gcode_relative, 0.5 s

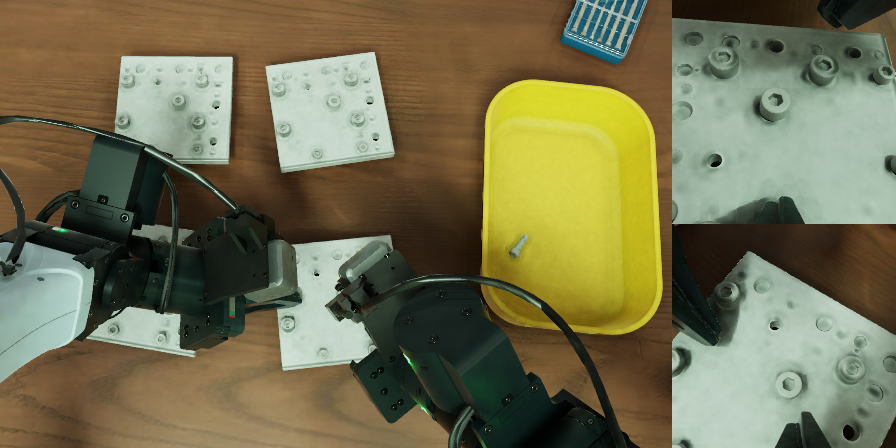R 265 -39 86, 52 42 -74, 63 -78 0, 0. L 280 38 48, -2 -80 -60, -99 -6 11, 0. Camera 142 4 712, 30 -2 -95, 0 -100 2

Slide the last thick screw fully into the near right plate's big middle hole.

T1 G91 G1 X-4.6 Y-4.1 Z1.0 A-0.1 B-0.1 C0.0 S0.0
T2 G91 G1 X-0.5 Y-0.3 Z0.0
